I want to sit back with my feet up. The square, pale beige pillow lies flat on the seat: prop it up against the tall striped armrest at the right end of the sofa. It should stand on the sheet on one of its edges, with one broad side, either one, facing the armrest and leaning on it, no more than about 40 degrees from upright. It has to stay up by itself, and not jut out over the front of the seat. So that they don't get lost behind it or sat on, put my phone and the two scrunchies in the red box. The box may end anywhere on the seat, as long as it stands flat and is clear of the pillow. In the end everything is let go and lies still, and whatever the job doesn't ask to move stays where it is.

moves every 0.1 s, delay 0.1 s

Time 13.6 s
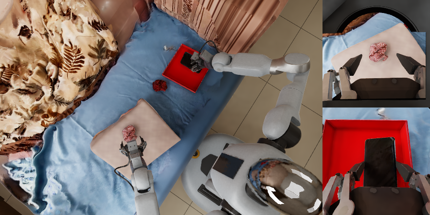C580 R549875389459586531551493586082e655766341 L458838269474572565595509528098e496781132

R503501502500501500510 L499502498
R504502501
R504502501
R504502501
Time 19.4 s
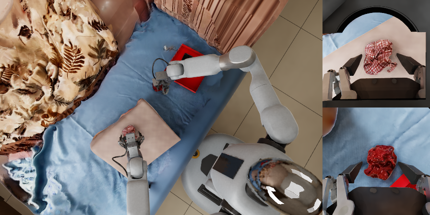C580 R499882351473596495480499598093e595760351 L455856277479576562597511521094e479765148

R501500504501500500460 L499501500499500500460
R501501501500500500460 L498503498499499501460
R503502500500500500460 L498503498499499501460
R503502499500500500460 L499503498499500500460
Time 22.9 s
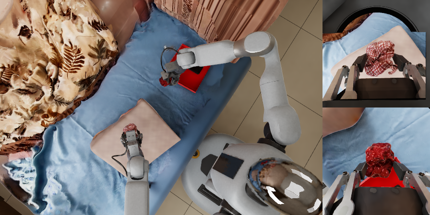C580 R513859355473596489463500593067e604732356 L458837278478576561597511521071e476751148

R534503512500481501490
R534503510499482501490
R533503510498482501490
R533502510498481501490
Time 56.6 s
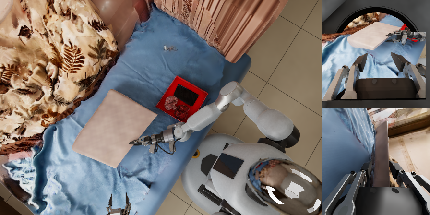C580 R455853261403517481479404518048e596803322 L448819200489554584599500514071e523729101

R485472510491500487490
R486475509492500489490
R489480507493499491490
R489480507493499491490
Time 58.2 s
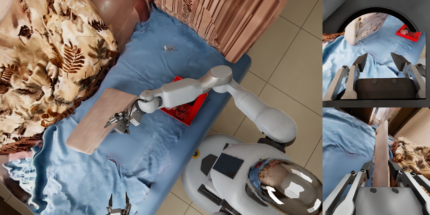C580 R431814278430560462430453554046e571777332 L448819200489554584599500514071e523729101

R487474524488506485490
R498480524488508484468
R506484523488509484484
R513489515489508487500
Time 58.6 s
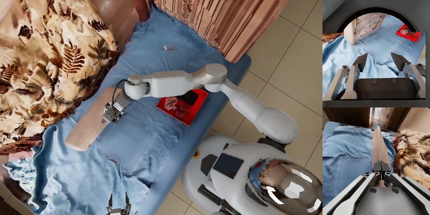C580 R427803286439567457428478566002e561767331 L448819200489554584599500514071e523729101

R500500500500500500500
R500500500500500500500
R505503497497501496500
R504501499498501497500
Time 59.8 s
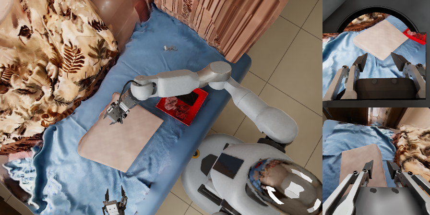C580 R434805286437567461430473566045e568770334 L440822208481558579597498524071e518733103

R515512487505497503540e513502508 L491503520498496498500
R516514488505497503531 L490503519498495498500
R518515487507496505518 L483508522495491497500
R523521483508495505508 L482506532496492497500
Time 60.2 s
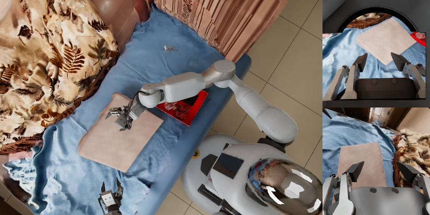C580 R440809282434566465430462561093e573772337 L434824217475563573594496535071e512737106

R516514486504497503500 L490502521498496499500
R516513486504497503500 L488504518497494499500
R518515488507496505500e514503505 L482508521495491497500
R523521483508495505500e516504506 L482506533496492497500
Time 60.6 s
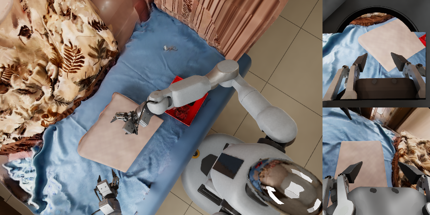C580 R445814278430565469431452554098e579775338 L428827226470568567590496544071e504743111

R516515487505497502500 L487503517498494498500
R516514486505497503500 L487504516497494498500
R517515487507497505500 L481508520495491498500
R525522482508495504500 L481506533496491497500
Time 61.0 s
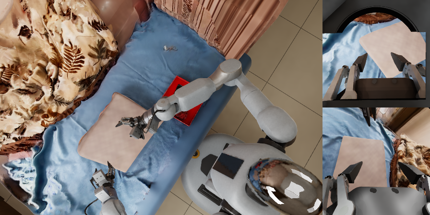C580 R451819274427562472433442546098e584777340 L422829235466572560584495554071e496749118

R517515487505497502500 L487505517497495498500
R515515488504497503500 L486505516497495499500
R516517487507497505500 L482509520496492498500
R523525482508496504500 L484509533496492497500
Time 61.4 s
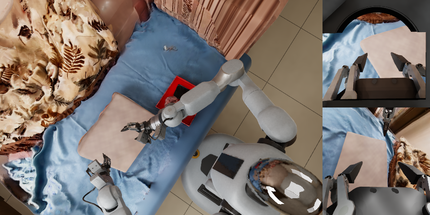C580 R456824270424560475436433538098e588779340 L416832245462576553579496562071e488754128

R517517486504497502500 L488506517497495498500
R515517488504497502500 L488507516498495499500
R514519488507497505500 L485511521497493498500
R520527481508496504500 L487512533496494497500e479502543
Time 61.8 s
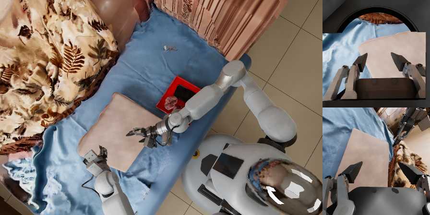C580 R462830266421557478439426529098e591781340 L411835254460579547573496569071e481759140

R515520487504497501500 L489507517497496499500e486491527
R513519487504497502500e509514493 L487507514498495500500
R512520486506497505500e510519490 L488513520497494499500
R518529480506497504500 L491515533497495498500
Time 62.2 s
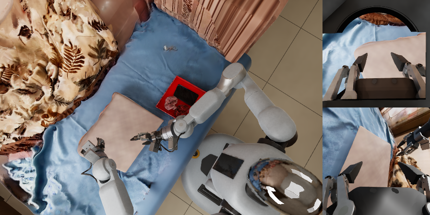C580 R466837261418553480443420519098e593785338 L406838264459581541568497574071e475759154

R517528480507496504500 L490516531497495498500e489497545
R516529481507496504500 L487516527497495499500e490493544
R516530483507497504500e510520486 L487515527497495500500
R516531483507497504500e513524483 L489516527497495499500
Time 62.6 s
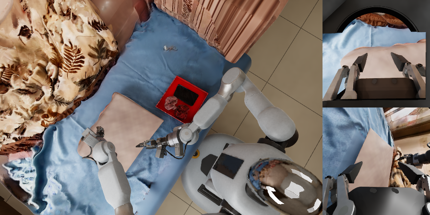C580 R471845254415548481450414507098e595791334 L404844279458583536563498577071e471760173

R515532483506497503500 L490517528498495498500
R513530485507497503500 L490518526498495498500e502499548
R506532488506498504500e510522480 L490523523497495499500e504499547
R500534491504499504500e513526475 L487523521497496500500
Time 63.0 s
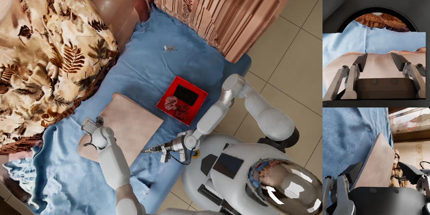C580 R475855248412543482457410496098e598798328 L401851292459585532559498581071e472762191

R493535498501501502500 L490526513498497500500
R486531503500502501500 L491529503
R483525506500502501500 L495529498
R484521506e502515480 L498527500
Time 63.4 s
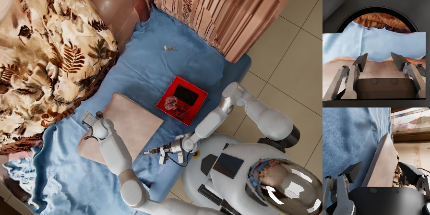C580 R471866247410539483461408495098e600806320 L399861298458586529557500582071e475765205

R484515506500501500500e503513481 L503518496
R483511507 L507511491
R485504507499503503500 L506505493e495494492
R488500507499504506500 L505505496e497493498
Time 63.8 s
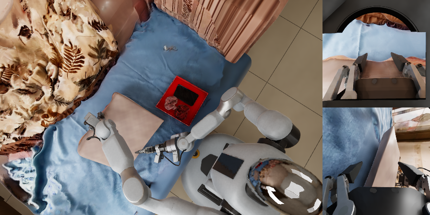C580 R464869249409537484463407496098e599810314 L399866298457585529556500583071e477768207

R496500505498505508500 L503505496
R500498505498505510500e517515478 L503505497
R503498504497505511500e519516475 L503505497
R505500504497505510500 L503505497
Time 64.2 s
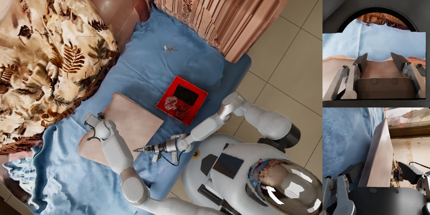C580 R461866251403523489477403500098e602813308 L400866298457585529556500583071e476766206

R503501503499503506500 L503505497
R502499503499503507500 L503504497
R503496503498504509500e508509480 L503504498e499494502
R502497504498504508500e508508480 L503504498e499493502
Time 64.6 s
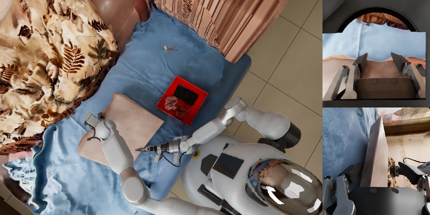C580 R463865252401511493489401503099e605817302 L400866298457585529556500583071e476766206

R502499505498504507475 L502503498
R502500505499504509475 L502503498
R500500505500503506481 L502503498
R497500508500503501494 L502503498
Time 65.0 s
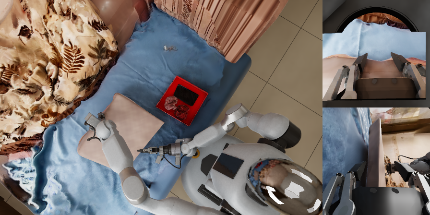C580 R465865251400500496500400506078e607820295 L400866297457585529556500583071e476764207

R496498508 L502503499
R497497508 L502503499
R497497507 L502502498
R497497507 L502502498
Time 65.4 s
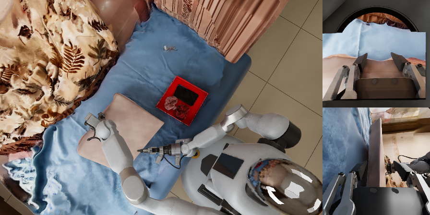C580 R465865251400500496500400506076e607820294 L400866297457585529556500583071e476764207

R497497507 L502502499
R497497507 L502502499
R497497507 L502502499
R497497507 L502502499
R497497507 L502502499
R497497507 L502502499
R497497507 L502502499
R500498504500501500500 L502502499
R503499501499500500500 L502502499
R505500500 L498489498501501500500
R506501498499499499500 L495477497
R503500498 L492467490502503501460
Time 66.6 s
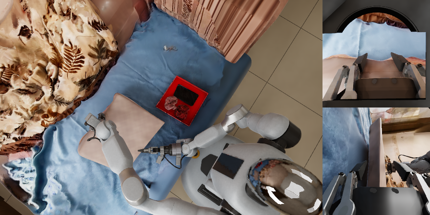C580 R466865251400500496500400507076e608820294 L400865296458586529557500582071e475763205

R501500498 L491461488504504503460
L493470490504503503460
L499477488505504503469
L503477482506505503480e493480460
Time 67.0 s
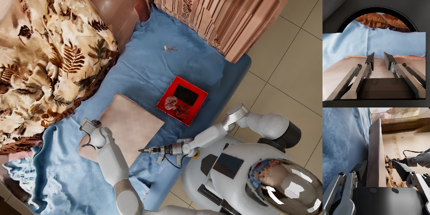C580 R466865251400500496499400507075e609820295 L398855290457584534560499580025e471756193

L498475470505505504490e494477452
L500479484504504503500
R500499499e504502496 L506483487505505503500
R500498500e504502496 L507482480506506504500
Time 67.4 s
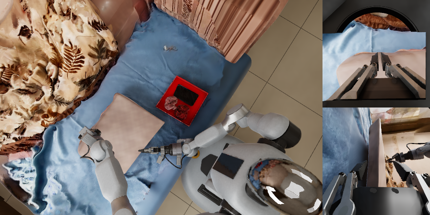C580 R466865251400501496499400507075e609820295 L399848280457581541565497576011e469750177

R500498501 L504481467506505504500
L505484482504504503500
R500498501 L510488486505505503500
R499497501500500499500 L514489481506506504500
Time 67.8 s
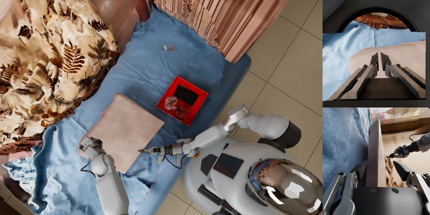C580 R466865250400501496499400507075e610820294 L402845269457577548571496571011e471747162

R499496501 L513493467505505503500
R500496502 L510493482504504502500
R500496502500501500500 L512493486505504503500
R499495503 L515494481506505504500
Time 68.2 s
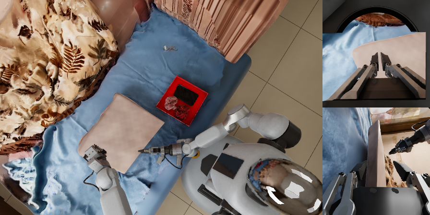C580 R466864250400502496498400508075e610820295 L407844259458572555575494566011e475746148

R499495502499500499500 L518500470505505503500
R499496502 L513498483504504503500e514505474
R498495503 L513496485505504503500e515505475
R498494503 L515495481506505503500
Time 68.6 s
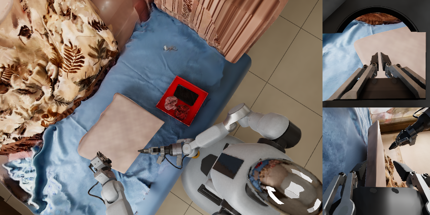C580 R466863250400503496497400509075e611820295 L414845249459568561580494560011e481746136

R498493503500501499500e505500499 L516499470505504504500
R498495503e505501498 L511498482504503503500
R499495503 L513498484505504502500
R499496503 L515496480506505504500
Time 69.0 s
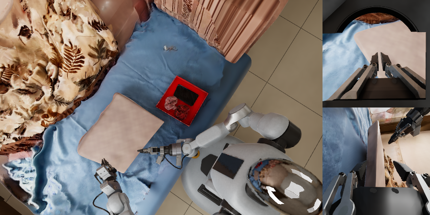C580 R466861251400504496496401509075e612820295 L421846240461563567583493555011e488746127

R499495502499500500500 L517501468505505504500
R500496502 L512499481503504503500
R500497502 L510497482504503503500
R499498502 L514496479506505504500
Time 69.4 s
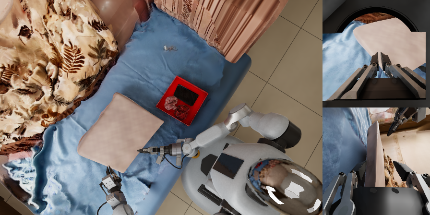C580 R466860251400504496495401510075e612820296 L427847230463558573587494549011e494745119

R499499502 L517502468505505504500
R499499503 L509500479503503503500
R499499503 L509503483504503503500
R499499502 L515506483506506505500
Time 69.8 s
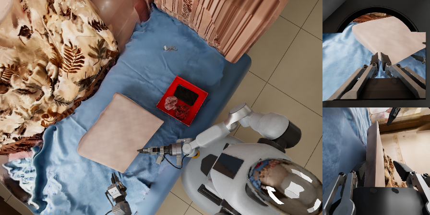C580 R466860251400504496495401510075e612820296 L434849221466552578590494543011e499744115

L518514475504506504500
L515519484505505504500
Re504501496 L513524494506506505500
Re505501496 L511522498503505504500e492518509
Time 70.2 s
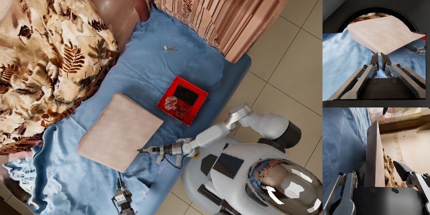C580 R465860251400504496496401510075e612820296 L443855215471544585594495535011e499746116

L506519500502504504500e496520507
R501500498 L504516505504503504500
R501500498 L505518507504503503500
R501500498 L501512504503502502500
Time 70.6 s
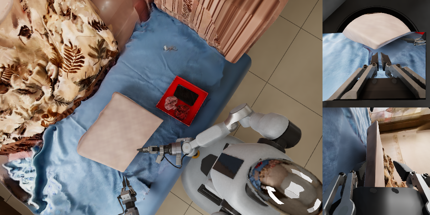C580 R465859252400504496496401510075e613820295 L448865216475540588596497529011e495754120

L499509502502502502500
L499506504502502503500
L499505504502501503500
L499503504502501502500
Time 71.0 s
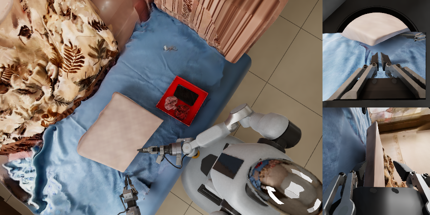C580 R466860251400504496495401510075e613820295 L450870216477538590597498526011e495760122

L498502504502501502500
L498502504502501502500
L499502503502501502500
L498501503502501502500
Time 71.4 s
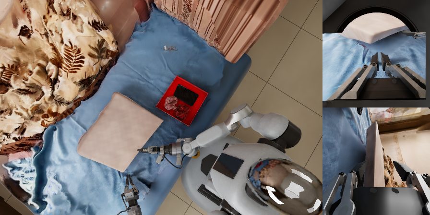C580 R466860251400504496495401510075e613820295 L452873217478536590597499525011e498765121

L496499503
L495496503
L495495503
L496495503
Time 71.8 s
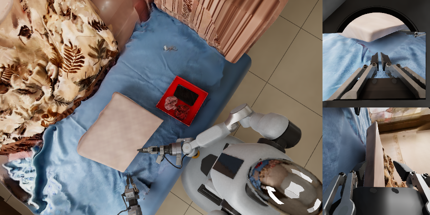C580 R466860251400504496495401510075e613820295 L452874217478536591597499524011e499767121

L496495503
L496495503
L497496502
L498497501
L498498500
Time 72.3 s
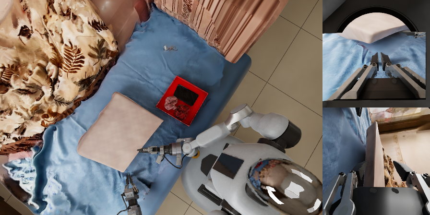C580 R466860251400504496496401510075e613820295 L451874218478535591597499524011e499767121

L499499500
hold
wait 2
L497504511
L495508521
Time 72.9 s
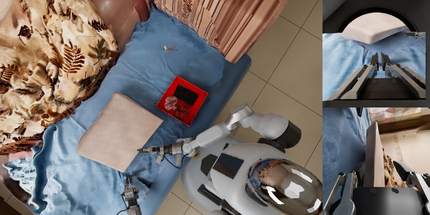C580 R466860251400504496496401510075e613820295 L451874218478535591597500524011e499768122

L494510529
L493511528e502522511
L492509527e504521509
L493506525
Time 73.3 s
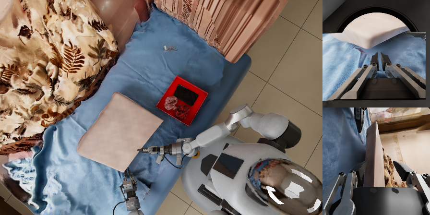C580 R466860251400504496496401510075e613820295 L448877229478534591597500524011e498774126

L494500522
L493495520
R500500500500500499524 L495488513
R500500500500500499524 L498483508e506497492
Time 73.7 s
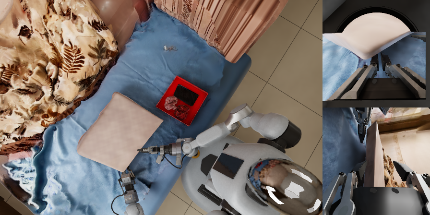C580 R465859251400504496495401510078e613820295 L446877237478535591597500524011e498778128

R500502501500500499517 L498478505e508495488
R501503502500500499505 L497478504
R495503505500502498500 L500487503
R489502509499504497500 L500494502
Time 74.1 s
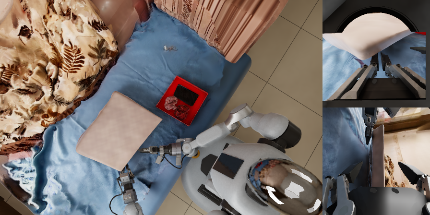C580 R465859251400505496495401510098e613820295 L445871239478535591597500524011e499776125

R484499510498504496500 L500498502
R484499510497504496500 L500498501
R490498506498503498500e497502492 L500498501
R491498504499503499500e497502491 L500498501
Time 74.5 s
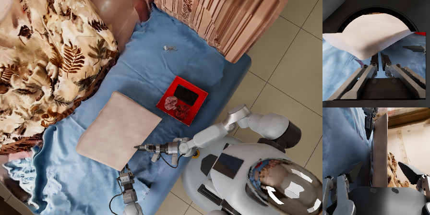C580 R460859255400510501491401513098e610820294 L445870239478535591597500524011e499775125

R492502505499503497500 Le506505497
R492502506498503497500 Le506505497
R494498504
R495499502
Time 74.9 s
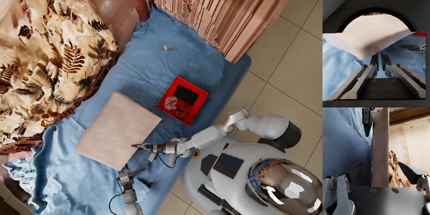C580 R457860257401512505488402515098e608821291 L445869239478535591597500524011e500776124

R494501503499501498500
R493500504499502498500
R493498504499502498500
R494499503
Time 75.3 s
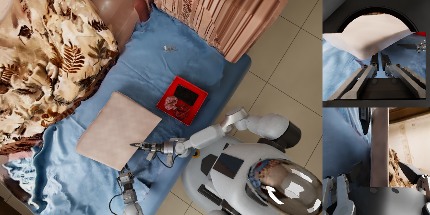C580 R455860258401515506487402516098e607821291 L445869239477535591597500524011e501776124

R496499503 Le505504498
R498499500e500501494 Le505504498
Re501502494
hold
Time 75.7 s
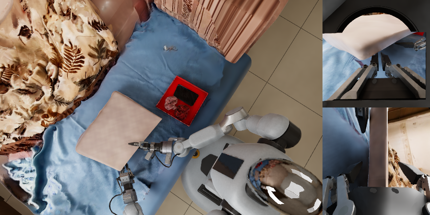C580 R454859259401515507486402516098e606821291 L445870239478535591597500524011e502777124

hold
hold
hold
hold
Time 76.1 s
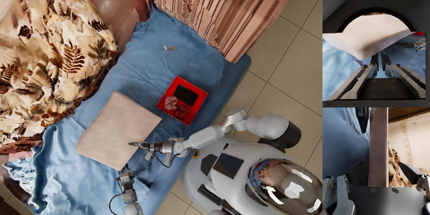C580 R454859259401515507486402517098e606821290 L445869239478535591597500524011e502777124

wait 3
R499500501
R498500502
R498500502500501500460
R499500502500501500460
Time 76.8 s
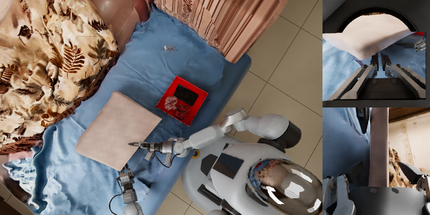C580 R454860259401516507486402517093e606821290 L445869239478535591597500524011e502777124

R499499501500501500460
R499499502500500500460
R499497502500500501460
R499497501500500501460
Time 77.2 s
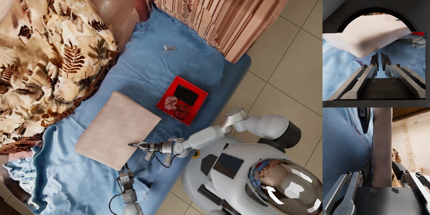C580 R454860259402516507485403517059e606821289 L445869239478535591597500524011e502777124

R499497501500500501460
R499498501500500501460
R495490504498500497490 L503501489
R492482506495500493490 L505501479
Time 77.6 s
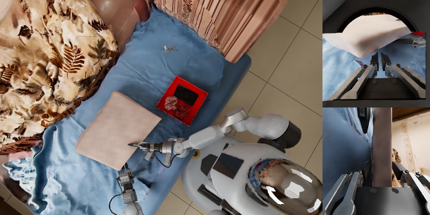C580 R453860259402517507485403518059e606821290 L445869239478534591597500524011e502777123

R488475508492501491490 L506502468
R488474507492500490490 L507501466
R489477506493500491490 L508496465499503500500e510487485
R491481506494500493490e491497505 L507490465499505500500e510485484
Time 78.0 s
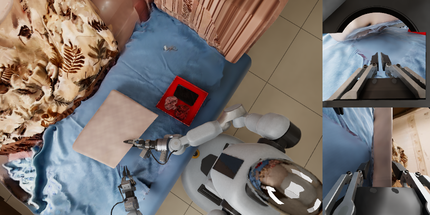C580 R449852263405530506472408527059e603819295 L448869228479534592597499523011e504773119

R495489502496500496490e496500499 L500490476
R494489502496500496490 L500488477500503501500
R492487502496499494490 L505481475501507500500
R491485503495499494490 L501481470499507500500
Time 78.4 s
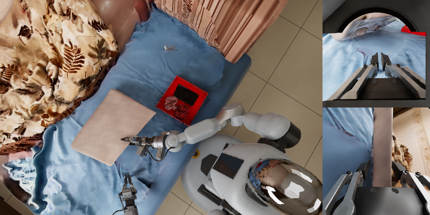C580 R446847265408538504465412533059e599818296 L451864218486534593599499515011e506767115

R491485503495500494490 L499481471499506501500
R491485503495500494490e485496500 L503479471500507501500
R491486502495499495490e486497499 L501481472499506501500e506485492
R490485503495499494490 L500484475499505501500e506488493
